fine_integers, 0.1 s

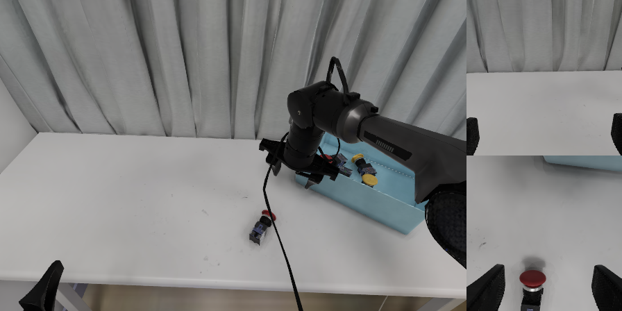R 430 -145 137, 23 -5 -97, -48 -88 -7, 66. L 183 283 198, 99 -4 -13, -4 -100 1, 101. Camera 10 -5 567, 75 -1 -66, 0 -100 2
42990,-14511,13680,-30129,7763,-3734,6559,18324,28275,19813,23360,-404,20460,10050

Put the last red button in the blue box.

37846,-9290,9903,-30410,8610,-1948,6641,18326,28270,19830,23351,-410,20470,10060
